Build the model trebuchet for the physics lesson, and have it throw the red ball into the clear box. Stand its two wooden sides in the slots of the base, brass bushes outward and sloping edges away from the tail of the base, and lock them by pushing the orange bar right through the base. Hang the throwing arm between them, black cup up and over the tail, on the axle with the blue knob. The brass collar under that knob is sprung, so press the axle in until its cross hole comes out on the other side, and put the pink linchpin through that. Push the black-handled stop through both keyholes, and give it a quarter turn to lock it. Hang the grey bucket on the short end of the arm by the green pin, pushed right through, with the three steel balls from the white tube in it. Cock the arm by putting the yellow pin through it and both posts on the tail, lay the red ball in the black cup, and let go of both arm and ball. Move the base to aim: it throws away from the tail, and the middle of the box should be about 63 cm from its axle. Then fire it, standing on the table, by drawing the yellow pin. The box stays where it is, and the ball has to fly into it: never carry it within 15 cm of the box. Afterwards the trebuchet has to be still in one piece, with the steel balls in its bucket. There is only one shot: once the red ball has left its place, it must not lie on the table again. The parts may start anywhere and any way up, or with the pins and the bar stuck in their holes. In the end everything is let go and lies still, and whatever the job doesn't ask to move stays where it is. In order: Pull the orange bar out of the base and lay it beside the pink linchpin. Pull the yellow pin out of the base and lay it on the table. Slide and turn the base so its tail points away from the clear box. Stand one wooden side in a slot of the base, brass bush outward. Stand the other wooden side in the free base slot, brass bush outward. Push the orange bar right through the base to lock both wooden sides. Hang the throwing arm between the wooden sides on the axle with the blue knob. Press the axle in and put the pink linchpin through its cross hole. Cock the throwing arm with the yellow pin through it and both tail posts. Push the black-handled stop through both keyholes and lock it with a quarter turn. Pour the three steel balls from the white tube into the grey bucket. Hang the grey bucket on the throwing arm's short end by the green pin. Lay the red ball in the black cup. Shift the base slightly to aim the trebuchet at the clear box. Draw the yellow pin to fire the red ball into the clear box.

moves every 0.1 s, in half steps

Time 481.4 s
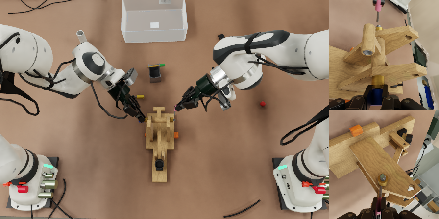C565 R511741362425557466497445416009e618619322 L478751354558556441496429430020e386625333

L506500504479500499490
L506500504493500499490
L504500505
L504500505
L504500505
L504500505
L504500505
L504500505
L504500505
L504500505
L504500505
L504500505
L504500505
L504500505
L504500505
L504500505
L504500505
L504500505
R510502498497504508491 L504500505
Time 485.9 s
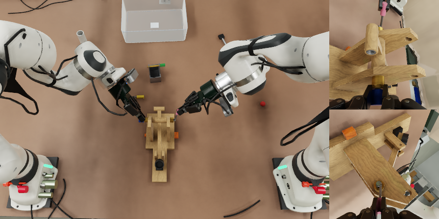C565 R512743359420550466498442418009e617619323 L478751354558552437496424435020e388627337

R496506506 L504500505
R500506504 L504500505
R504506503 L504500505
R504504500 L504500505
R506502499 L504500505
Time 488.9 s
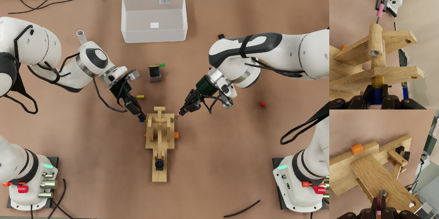C565 R515746359437565457498443418009e615619323 L479751355558546432496419442020e390629341

R463492497501490484491 L499502503541500498490
R464488499500494491491 L496502502527500496490
R466486498500496496491 L495500503510500498490
R471484500 L496500502
R476482500 L497500504
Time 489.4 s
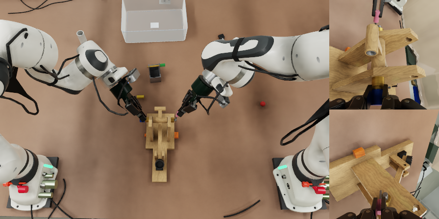C565 R513748359442568456497444417009e611620322 L480751355557552436496424435020e389627337

R476480500 L497500504
R475478499 L497500504
R475478499 L497500504
R478480499 L497500504
R484486499 L497500504
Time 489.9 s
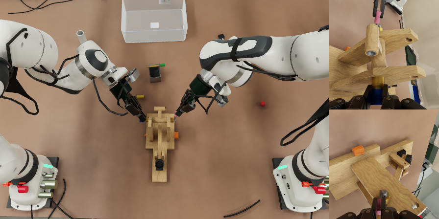C565 R512747359443569456497444417009e611620322 L479751355557551436496424435020e389627337

R487486500
R491488500
R491488500 L500500504
R493490499 L500500504505498496490
R495492498 L500500504505498496490
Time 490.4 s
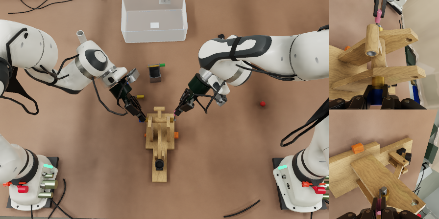C565 R511746359443569456497444417009e610620322 L479751354557551436496424436020e389627337

R496494497 L500500504505498496490
R496494495 L500500504505498496490
R497496495 L500500504505498496490
R497496495 L500500504505498496490
R497496495 L500500504505498496490
R497496495 L500500504505498496490
R497496495 L500500504505498496490
R497496495 L500500504505498496490
R498496496 L500500504505498496490
R498496496 L500500504505498496490
R500496496 L500500504505498496490
R500496496 L500500504505498496490
R499494498 L500500504505498496490
R500492500 L500500504505498496490
R501484506 L500500504505498496490
R501476511 L502500504505498496490
R502470514496498500491 L502500504505498496490
R506466517494494496491 L502500504505498496490
R509474514492492493491 L502500504505498496490
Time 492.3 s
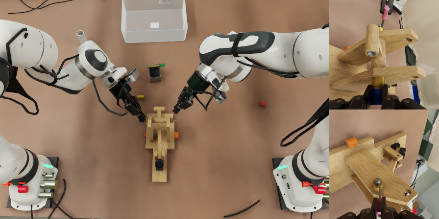C565 R508740359441565452499440420009e612620322 L479751354557551436496423436020e389627337

R517492518497494488491 L502500504505498496490
R527514525503496488491 L502500504505498496490
R533530529505496487491 L502500504505498496490
R535534528506498489491 L502500504505498496490
R534536530507498488491 L502500504505498496490
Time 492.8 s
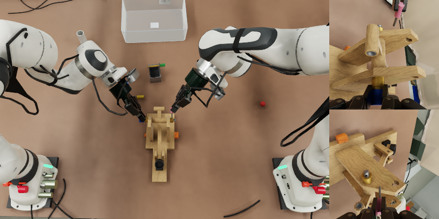C565 R507736358443564449500437422009e612620322 L479751354557551436496423436020e389627337

R534536530507498488491 L502500504505498496490
R528534527506498490491 L502500504505498496490
R518528520506500493491 L502500504505498496490
R508520512505500496491 L502500504505498496490
R500510504 L502500504505498496490
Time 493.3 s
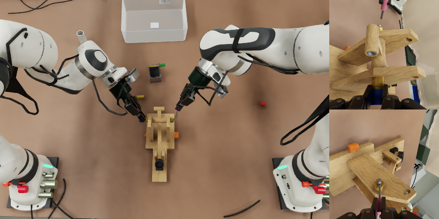C565 R512740361446568450497439421009e611620323 L479751354557551436496423436020e389627337

R497504504 L502500504505498496490
R495498503 L502500504505498496490
R496498502 L502500504505498496490
L502500504505498496490
L502500504505498496490
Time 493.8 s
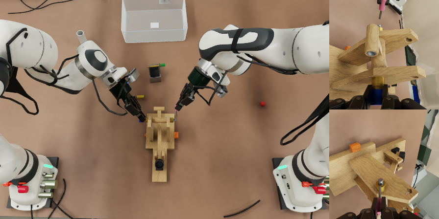C565 R511740362446568450497440420009e611621323 L479751354557551436496423436020e389627337

L502500504505498496490
L502500504505498496490
L502500504505498496490
L502500504505498496490
R496500497 L502500504505498496490
R494502496 L502500504505498496490
R491504495 L502500504505498496490
R489506494 L502500504505498496490
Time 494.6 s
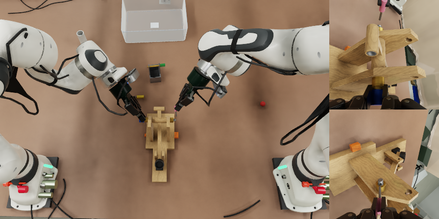C565 R511741362446568450498440420009e610621323 L479751354557551436496423436020e389627337

R489508494 L502500504505498496490
R489510494 L502500504505498496490
R489510496 L502500504505498496490
R490508498 L502500504505498496490
R491506500 L502500504505498496490
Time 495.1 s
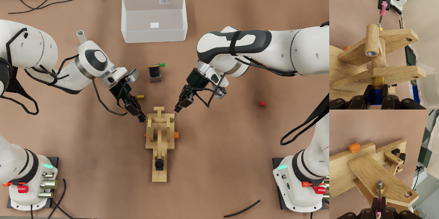C565 R510742361447569450498441420009e610621322 L479751354557551436496423436020e389627337

R489504501 L502500504505498496490
R489504501 L502500504505498496490
R491504500 L502500504505498496490
R496504500 L502500504505498496490
L502500504505498496490
